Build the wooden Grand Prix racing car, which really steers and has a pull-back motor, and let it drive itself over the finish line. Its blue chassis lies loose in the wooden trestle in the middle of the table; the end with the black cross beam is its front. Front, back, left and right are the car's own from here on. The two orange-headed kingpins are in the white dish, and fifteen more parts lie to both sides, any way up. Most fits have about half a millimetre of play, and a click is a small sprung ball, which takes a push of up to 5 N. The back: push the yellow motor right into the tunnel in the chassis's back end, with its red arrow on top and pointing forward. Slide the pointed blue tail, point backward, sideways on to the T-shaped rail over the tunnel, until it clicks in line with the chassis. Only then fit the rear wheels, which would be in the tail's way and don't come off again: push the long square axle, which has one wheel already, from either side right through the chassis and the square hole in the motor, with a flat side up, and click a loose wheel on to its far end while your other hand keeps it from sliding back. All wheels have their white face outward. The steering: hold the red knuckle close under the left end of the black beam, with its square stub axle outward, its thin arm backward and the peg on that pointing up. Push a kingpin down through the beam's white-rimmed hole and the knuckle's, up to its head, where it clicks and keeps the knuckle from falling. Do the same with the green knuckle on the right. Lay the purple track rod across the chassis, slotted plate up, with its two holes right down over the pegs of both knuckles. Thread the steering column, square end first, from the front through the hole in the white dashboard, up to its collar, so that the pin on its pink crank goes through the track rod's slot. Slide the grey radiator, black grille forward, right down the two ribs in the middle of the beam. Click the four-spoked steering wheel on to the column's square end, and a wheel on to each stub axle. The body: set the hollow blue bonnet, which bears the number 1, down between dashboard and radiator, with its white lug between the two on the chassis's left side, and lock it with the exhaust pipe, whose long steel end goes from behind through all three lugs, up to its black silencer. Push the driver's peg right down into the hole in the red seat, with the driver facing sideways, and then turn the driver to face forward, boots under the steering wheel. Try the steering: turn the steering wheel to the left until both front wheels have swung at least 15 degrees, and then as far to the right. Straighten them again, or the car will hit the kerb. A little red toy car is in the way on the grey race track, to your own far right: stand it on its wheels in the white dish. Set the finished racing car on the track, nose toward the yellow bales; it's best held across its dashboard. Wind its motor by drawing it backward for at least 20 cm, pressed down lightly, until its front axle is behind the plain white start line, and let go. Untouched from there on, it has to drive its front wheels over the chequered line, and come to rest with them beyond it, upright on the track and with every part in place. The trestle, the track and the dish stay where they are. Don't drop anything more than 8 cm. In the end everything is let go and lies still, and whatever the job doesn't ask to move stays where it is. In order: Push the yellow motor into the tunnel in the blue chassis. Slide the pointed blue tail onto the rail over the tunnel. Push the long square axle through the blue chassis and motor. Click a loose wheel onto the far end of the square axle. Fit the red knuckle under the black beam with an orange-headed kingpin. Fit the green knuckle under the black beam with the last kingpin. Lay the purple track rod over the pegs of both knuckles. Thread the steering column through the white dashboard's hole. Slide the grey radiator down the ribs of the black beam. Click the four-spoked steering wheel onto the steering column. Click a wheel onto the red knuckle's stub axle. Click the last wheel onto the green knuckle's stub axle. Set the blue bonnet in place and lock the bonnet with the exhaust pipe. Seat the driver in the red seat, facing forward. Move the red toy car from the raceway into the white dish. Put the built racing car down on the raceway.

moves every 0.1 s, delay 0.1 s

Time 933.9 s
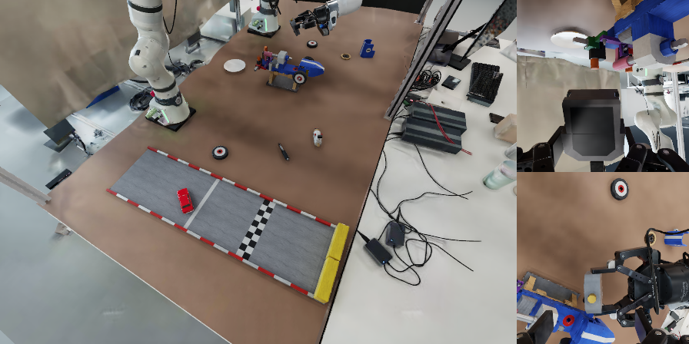C556 R536632589548588505586452516088e424554499 L542648588404524482517496402065e554564682

L502500503
L501501502
L500502502
L499502502
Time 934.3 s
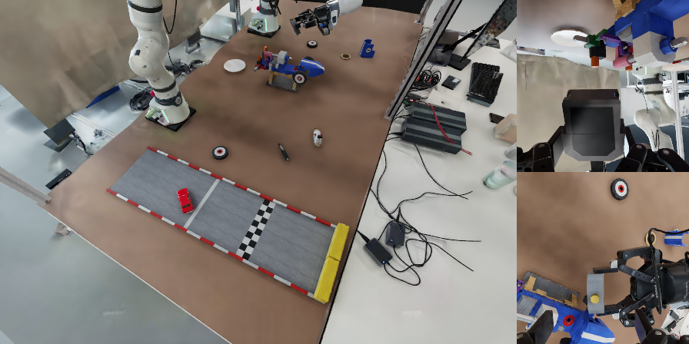C556 R536632589548588505586452516088e424554499 L542648589404523482518496402065e554564682

L499502502
L499502502
L499502501
hold
hold
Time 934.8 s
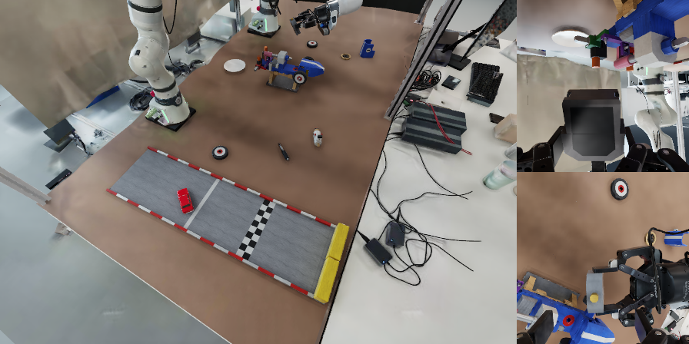C556 R536632589548588505586452516088e424554499 L542648589404524483517496402065e554564682

hold
R503508500501499500460
R505516501501499500460
R508523501501500500460
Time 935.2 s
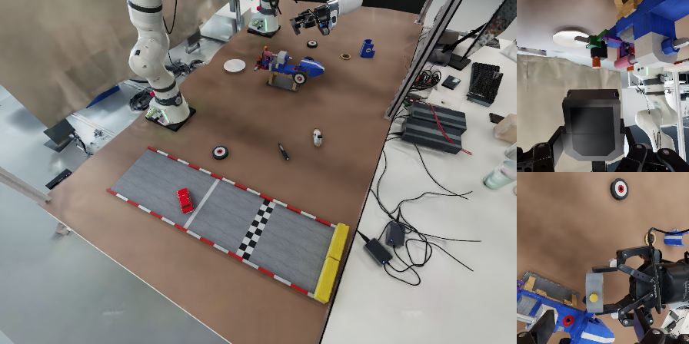C556 R536633589548588505586452517076e425555499 L542648589404524483517496401065e554564682

R509525502501500500464
R509523503501500500473
R507517503501500500482
R507512503501500500492
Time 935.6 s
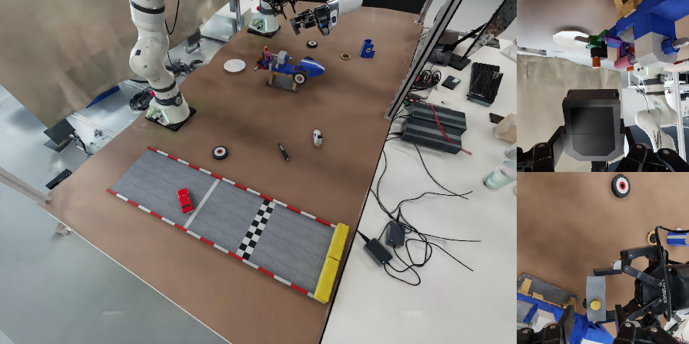C556 R538640589548588505586452516040e428557499 L542648589404524483517496401065e554564682

R506509503
R506507503
R506507503
R507507503
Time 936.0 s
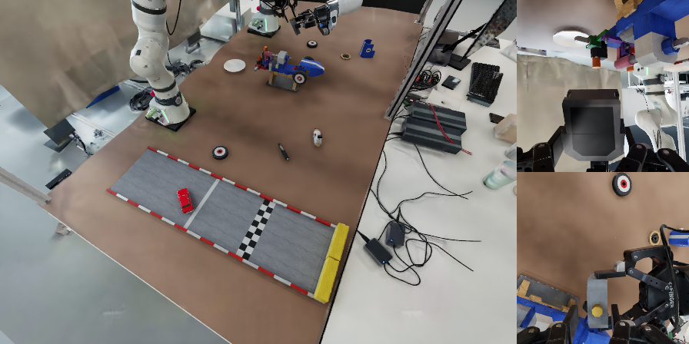C556 R539642589548587505586452516040e429558500 L542648589404524483517496401065e554564682

R508507503
R507505504
R506502504
R505500504
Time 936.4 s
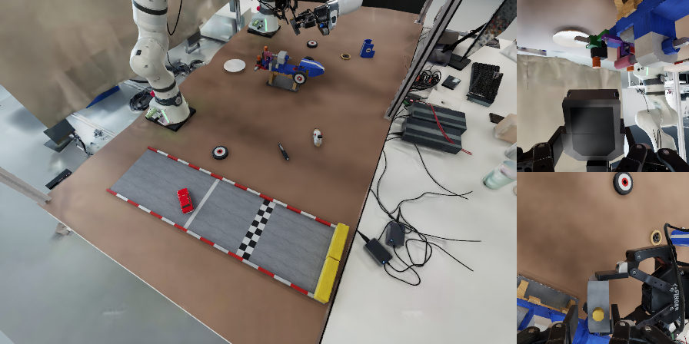C556 R540645588548588505586452516040e430558500 L542648589404524483517496401065e554564682

R505498504
R505498504
R505498504
R504499503
R503500502500500501460
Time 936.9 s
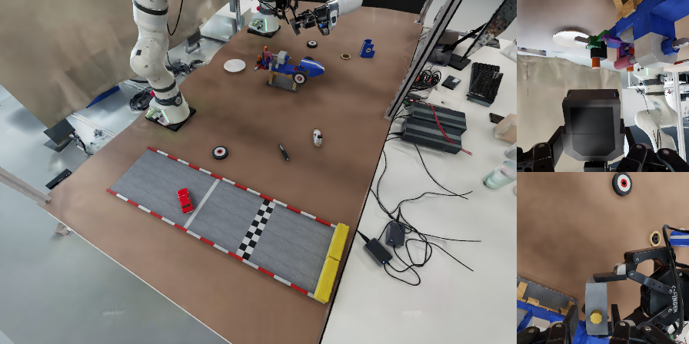C556 R541644589548587506586451516040e431559500 L542648589404524483517496402065e554564682

R502500501500500501460
R501500500499500500462
R500500499499499500472
R500498499499499500476 L499499500
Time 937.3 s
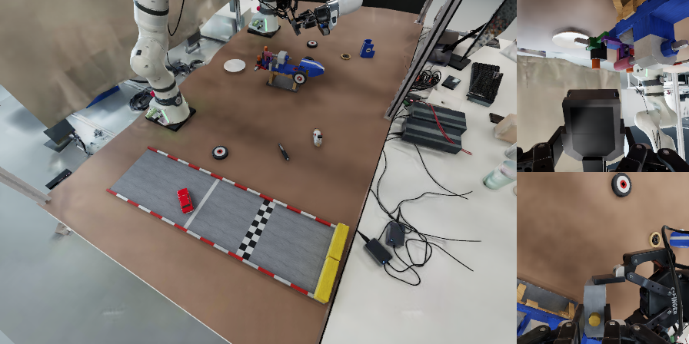C556 R541645590548588506586452516024e432559500 L542648589405524482517496402065e554564682

R500498499499500500476 L499498500
R500498499499500500476 L499498500
R500498499 L499498500
R500498499 L499498500
R500498499
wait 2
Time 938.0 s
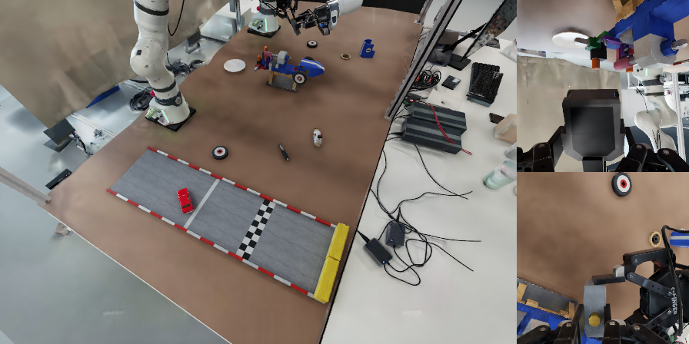C556 R541645590548588505586452516024e432559500 L542648589405524482517496402065e554564682

hold
hold
hold
L499500500500500501515
L499500500500500501515
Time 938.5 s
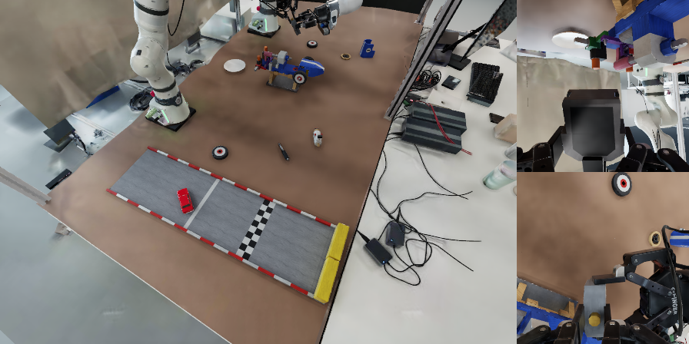C556 R541644590548588505586452516024e432559500 L542648589405524482517496402065e554564682

L499500500500500501515
L500500501500500501509
R498502499 L502500501
R498502499 L504500501
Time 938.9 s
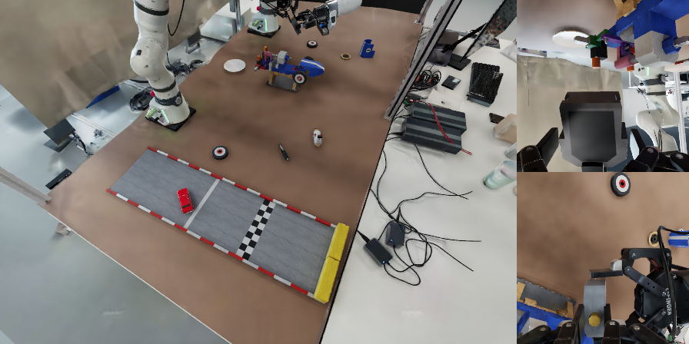C556 R542644590548587505586452516024e432559500 L541648589404524483516496401079e554564682

R498502499 L504500501
R498502499 L504500501
R498502499 L504500501
R498502500 L502500500
R498502500
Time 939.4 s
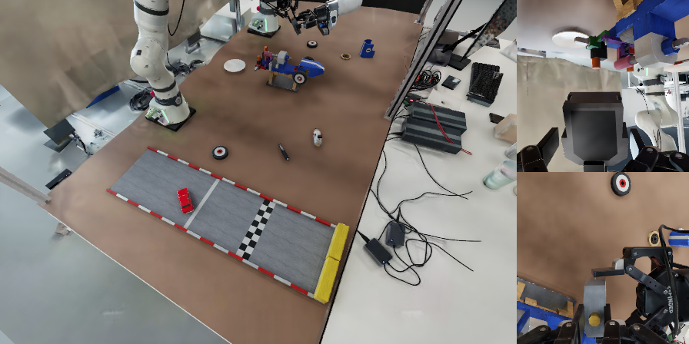C556 R542644590548587505586452516024e432559500 L542648589405524483517496402079e554564682

R498502500
R498502500
hold
hold
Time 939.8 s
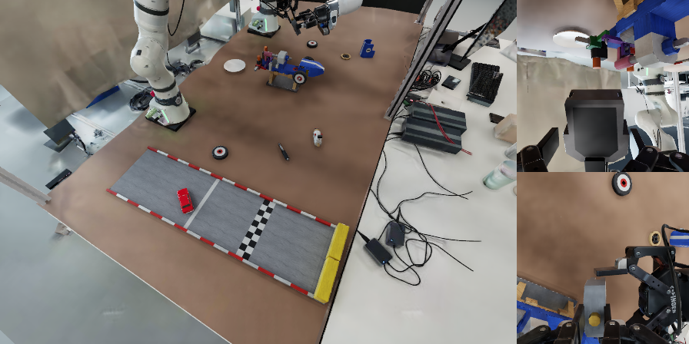C556 R541645589548588505586452517024e432560500 L542648589404524483517496402079e554564682

hold
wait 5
R486499497500503503490 L514496502
R473498494499506507490 L529493504
R469498492498507508490 L533492505
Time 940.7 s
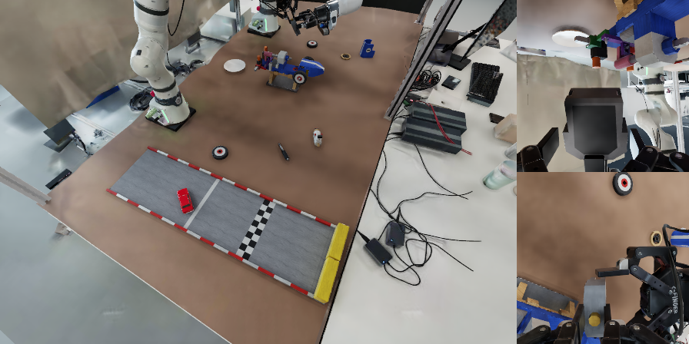C556 R540645590546589504588454515024e431559500 L543647589404523482517496402079e555564682

R464496489497509509490 L542493507500501498508
R462496486497511510490 L547496510501501496508
R459497485496512511490 L550498511501502495507
R470497487497509508490 L539500509502502495500
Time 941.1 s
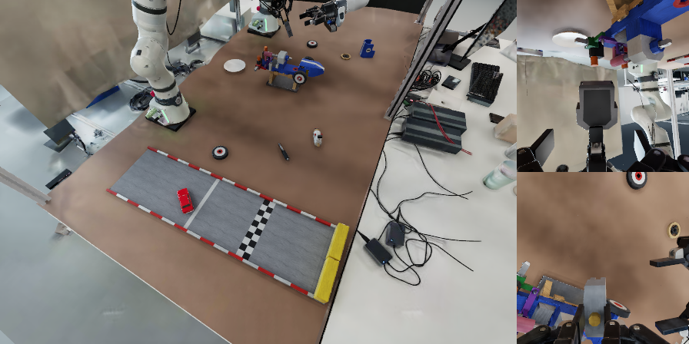C556 R530645588537593498593463507024e428557501 L555644591405524480519494402087e557565683

R467499487498511509490 L539506511501502491500
R463501486499513510490 L540512513501503486500
R462502486500513510490 L540513514500503484500
R458502485501515511490 L544516515499503480500
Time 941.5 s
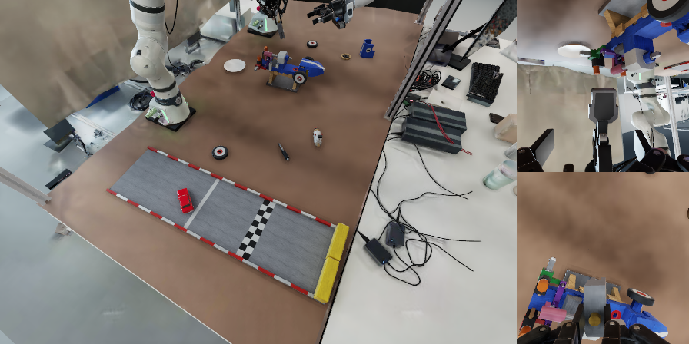C556 R520646585528596494596472497024e425555501 L565645595407531481518492402087e560567684

R455503483502517511490 L547520516498503478500
R461502483501515510490 L542519513498502479500
R461506482502515510490 L542520514497503478500
R461510482504516511490 L544520515497504477500
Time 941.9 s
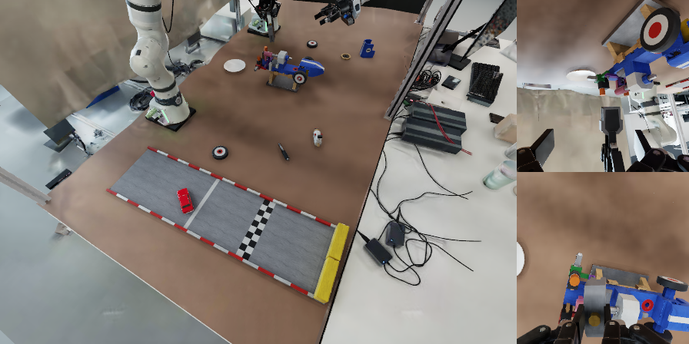C556 R510648582516598493597483482024e420553500 L576650598413545481514487402087e560566685

R466509483504513509490 L538518514498504479500
R472516482505513509490 L541518515498505478500
R477523483506514509490 L543520517497506476500
R483522488506512508490 L538518514498505479500
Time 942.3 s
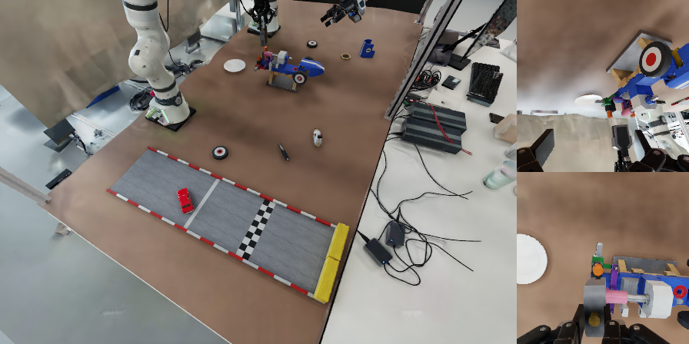C556 R501653578504600496595495468024e417551499 L586656602421559483507482402087e560566686

R493524491504508505490 L539519515498506478500
R501524494503505502490 L541521517498508477500
R504519499503503500490 L535518515498507480500
R504513502503501500490 L536519516498508479500
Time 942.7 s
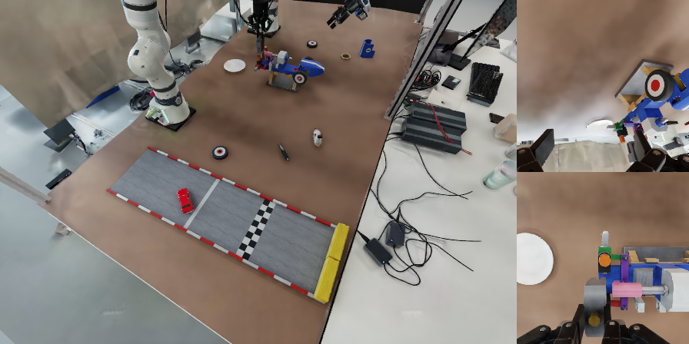C556 R499660574499600498592500461024e417551498 L596662606432572486497478402087e559565686

R504507502 L538521518498509478500
R504502503 L532518516499508481500
R504500503 L533520518499510480500
R504500503 L536522519498511478500
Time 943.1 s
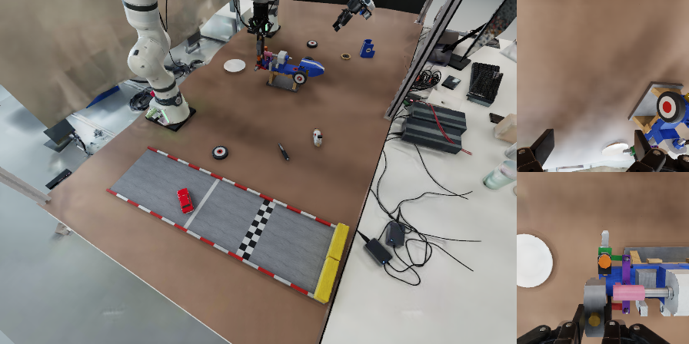C556 R499662574498600499592501461024e418552498 L605668609442581489487477404087e559565686

R504500502 L530518517499509481500
R503500502 L531518518499511481500
R502501501 L534520520499512479500
L528516517499510482500
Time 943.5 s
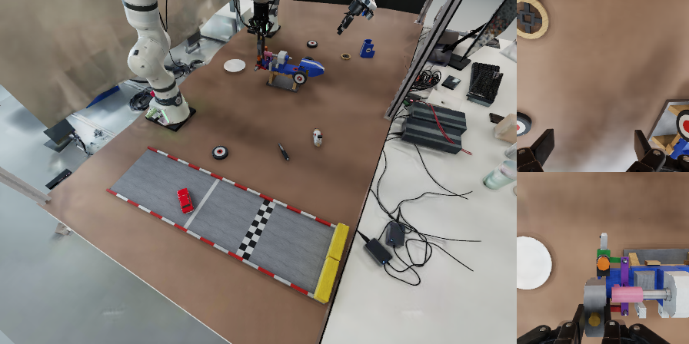C556 R500661575499600500592500461024e419552498 L614674613455589493473479406087e558565686

L529518518499512482500
L532520519499514480500
L527515516499512483500
L528517517499513482500
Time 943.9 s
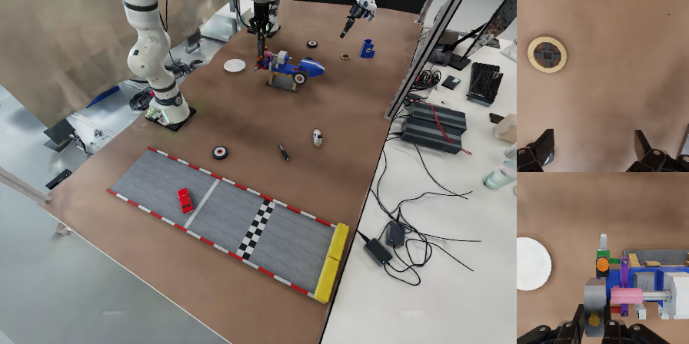C556 R500662575499600500592501461024e419552498 L622681617467594496460482410087e558564686

L531520518499515481500
L525514515500512484500
L525518515500514484500
L527521514500516482500
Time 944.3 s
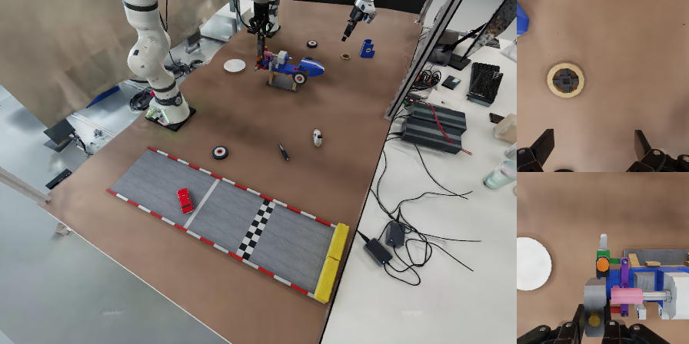C556 R500662575499600500592501461024e419552498 L629688621479598498448487416087e558565686

L523517511500513485500
L520520510500511487500
L519521508500510488500
L520522507500510489500
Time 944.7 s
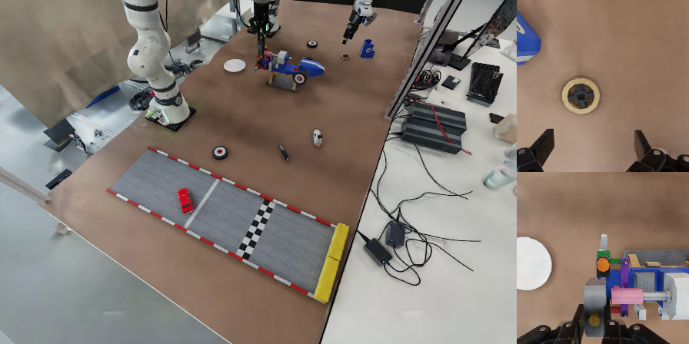C556 R500662575499600500592501461024e419552498 L634694624490600500438493422087e558565685

L518521506500509490500
L515516504500508491500
L512513502500506493500
L509510501500504494500
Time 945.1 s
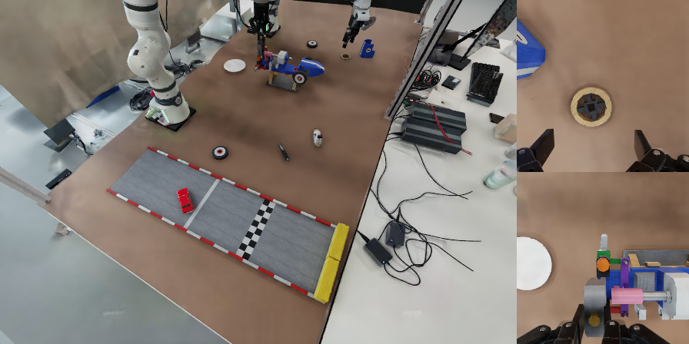C556 R500662575499600500592501461024e419552498 L637700626495600500433497426087e560567684

L508509500500503495500
L507509500500503495500
L507509500500503495500
L507509500500503495500
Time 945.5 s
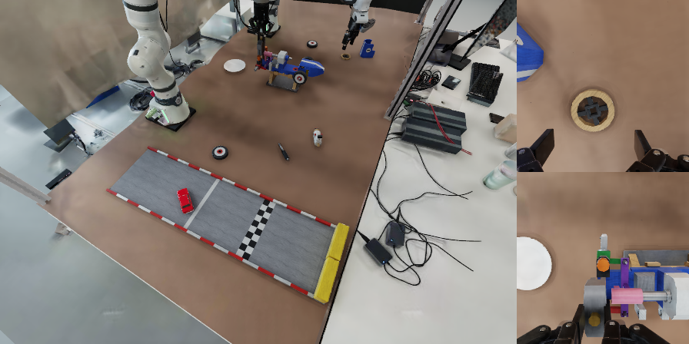C556 R500662575499600500592501461024e419552498 L637703626496600500432498427087e561568683

L507507499500502495500
L507504499499502496500
L507502499499502496500
L507500499499502496500
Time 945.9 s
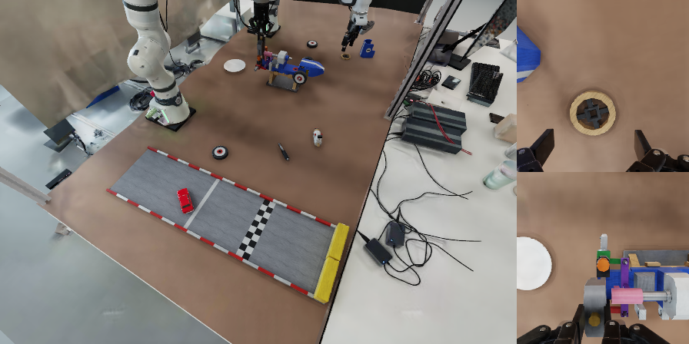C556 R500662575499600500592501461024e419552498 L637705626496600500432498427087e562569683

L507499499499502496500
L507499499499502496500
L507499499499502496500
L505499500500501496500
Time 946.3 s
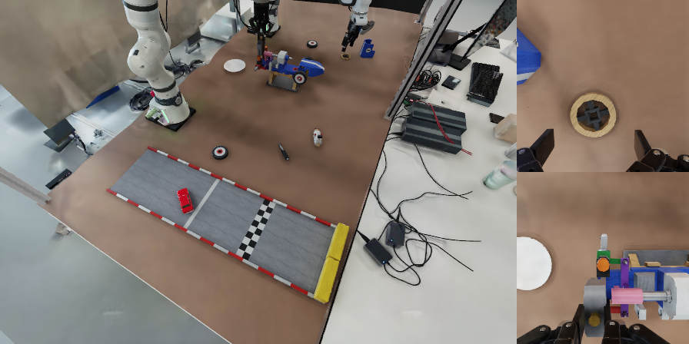C556 R500662575499600500592501461024e419552498 L638705626498600500431498428087e562569683

L503499501
hold
hold
L499498500
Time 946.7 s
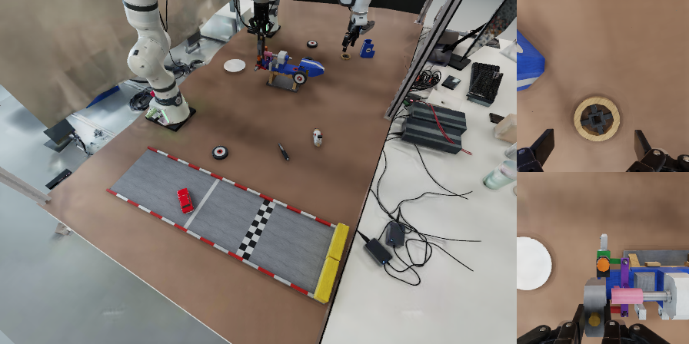C556 R500662575499600500592501461024e419552498 L639705626500600500430500429087e562569683

L499498500
L498498500
L499498500
L499498501
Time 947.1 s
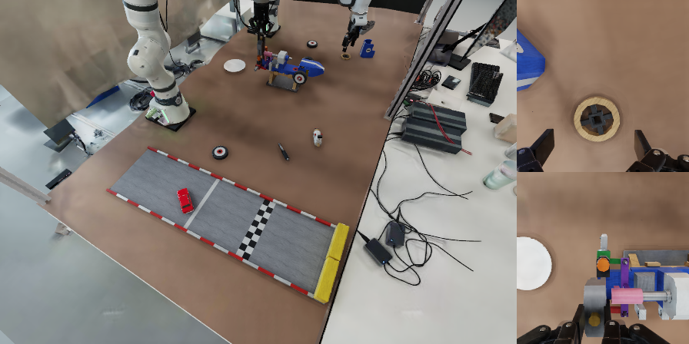C556 R500662575499600500592501461024e419552498 L639705626501600500430500428087e562569683

L499498501
L499498501
hold
hold
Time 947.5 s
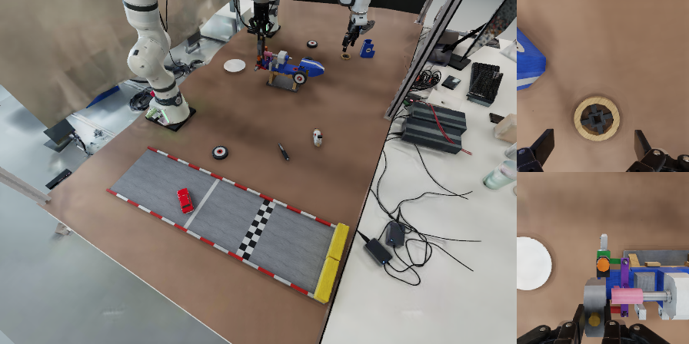C556 R500662575499600500592501461024e419552498 L639705626501600500431500428087e561569683

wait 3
R502500497
R503501495
R504502493500500499490
R504503494
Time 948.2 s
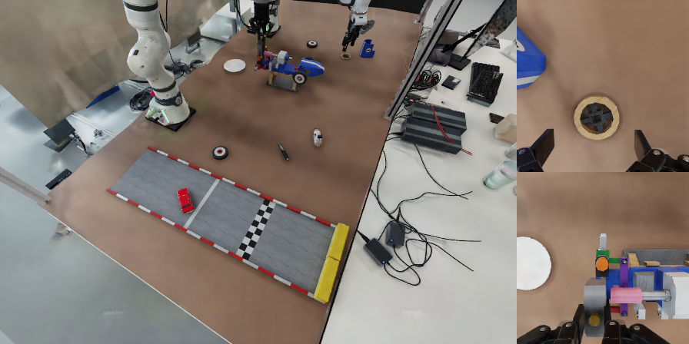C556 R500662574499600500592501461024e419552498 L639705626501600500431500428087e561568683

R503504497
R502504498
R502505499
R502504500
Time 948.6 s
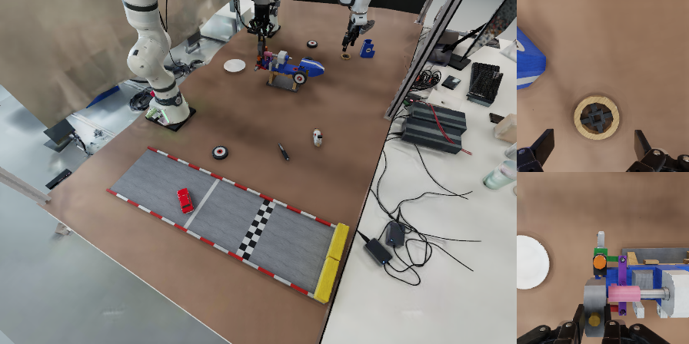C556 R500663573499600500592501461024e419552497 L639705626501600500431500428087e561568683

R503503500
R503502500
R503502500
R503502500
R503502500
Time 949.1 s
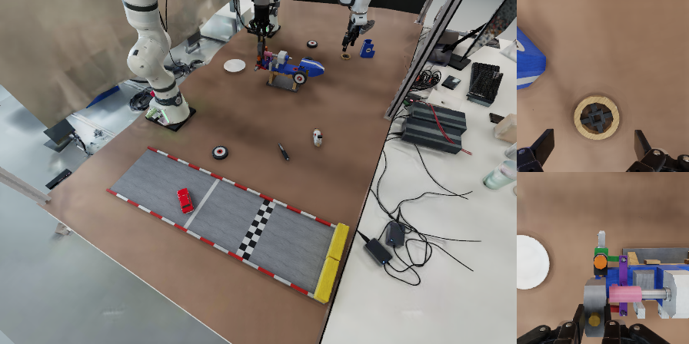C556 R500663574499600500592501461024e419552497 L639705626501600500431500428087e561568683

R503502499
R502501500
R502501500
hold
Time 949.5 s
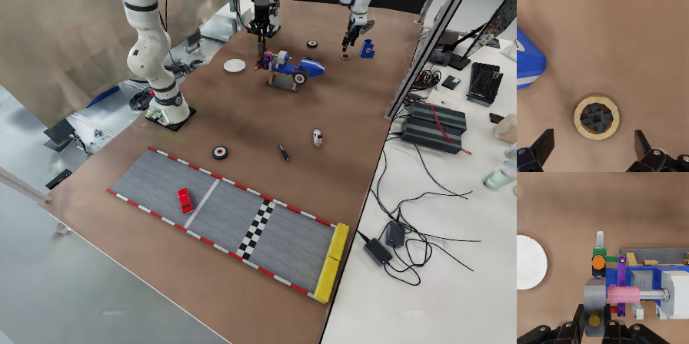C556 R501664573500600500592500461024e419552497 L639705626501600500431500428087e561568683

hold
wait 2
R500503501501501501490
R500505501
R500507501
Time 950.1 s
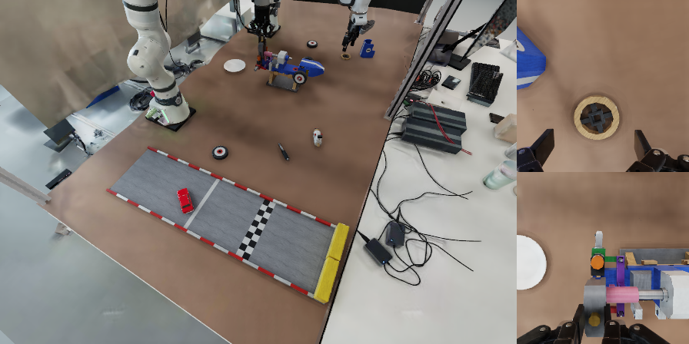C556 R501664573500600500592500461024e419552497 L639705626501600500431500428087e561568683

R499509501501501502490
R499509501
R499510501502501501490
R499510500
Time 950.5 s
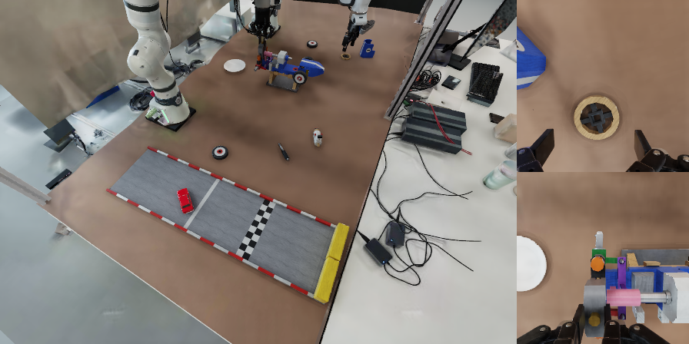C556 R501666573499600501592501461024e421553497 L639705626501600500431500428087e561568683

R499509500502500499490
R499508500501500498490
R499508500499500498490
R499507500
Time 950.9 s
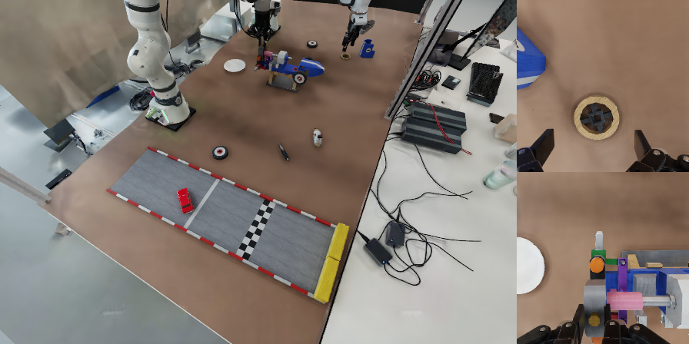C556 R501669573500600502592501461024e421553497 L639705626501600500431500428087e561568683

R499509500497501499490
R499511500497501501490
R499513499497500501490
R499515499498500503490
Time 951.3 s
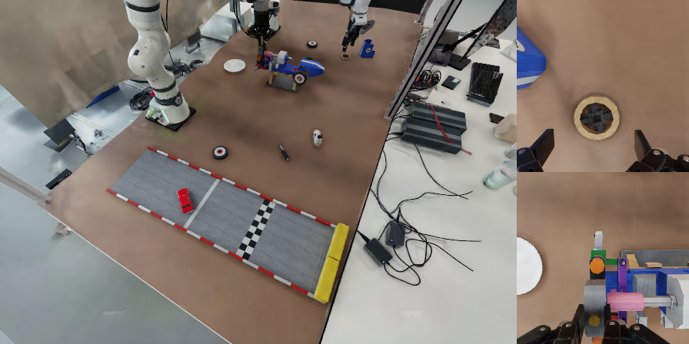C556 R501670574502600500592498460024e422553497 L639705626501600500431500428087e561568683

R499517498499500504490
R499518498500500505490
R498519498500500505490
R496517498501500504490
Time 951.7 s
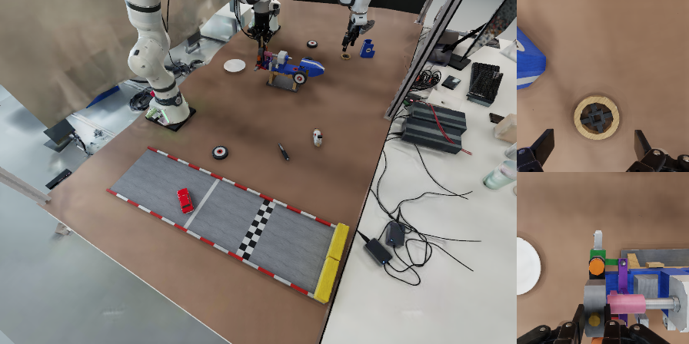C556 R501673573500600500592500460024e423554497 L639705626501600500431500428087e561568683

R495514498500500503490
R500500500500500500490
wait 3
L501509499
L502517499501500501500
L503517498
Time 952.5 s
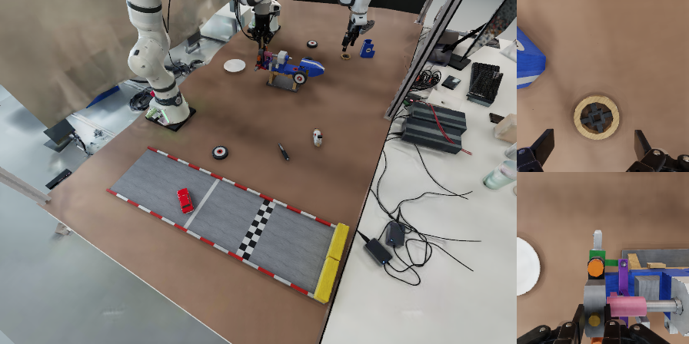C556 R501673573500600500592500460024e424554497 L638706626500600500431500428087e562569682

L504520498
L505520497
L505520496
L506517496
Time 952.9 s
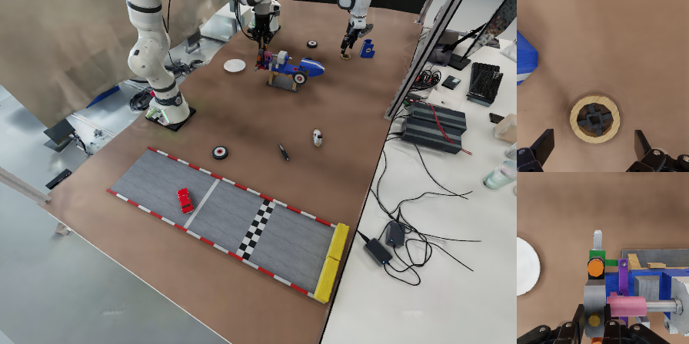C556 R501673573500600500592500460024e424554497 L638710627498600502431500428087e563571681

L507515495
L507513495
L508513495
L508512495
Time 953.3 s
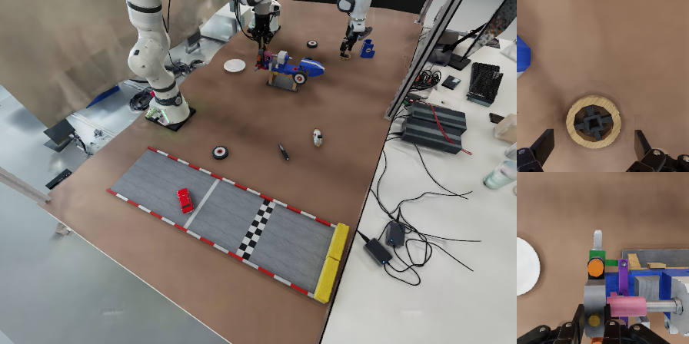C556 R501673573500600500592500460024e424554497 L637713627497600503431500428087e564573680

L508512495
L508512495
L508510495498500498500
L508508495498500498500
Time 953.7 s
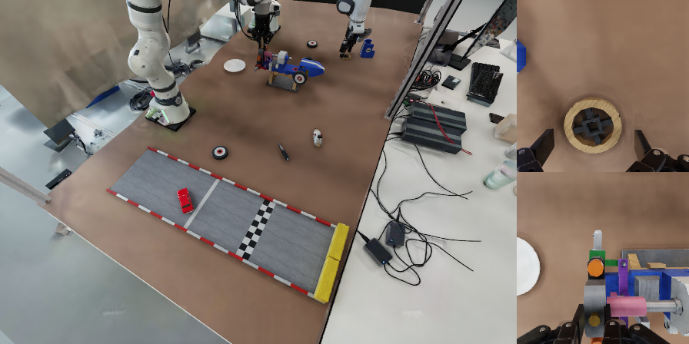C556 R501673573500600500592500461024e424554497 L637716627497600503431500428087e565574680

L508506495498500498500
L507505495498500498500
L507504495498500498500
L506504496
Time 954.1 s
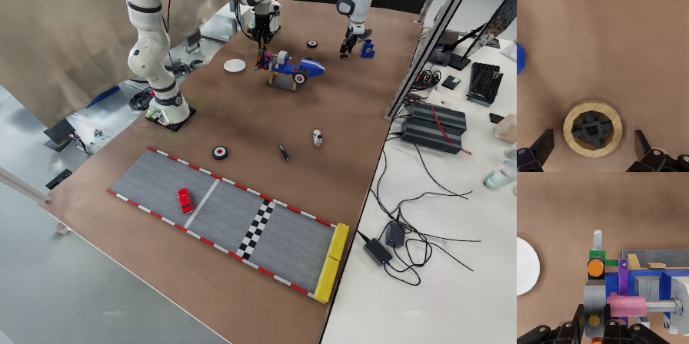C556 R501673573500600500592500461024e424554497 L638716626498600502431500428087e566575679

L504503498
L502502499
hold
hold
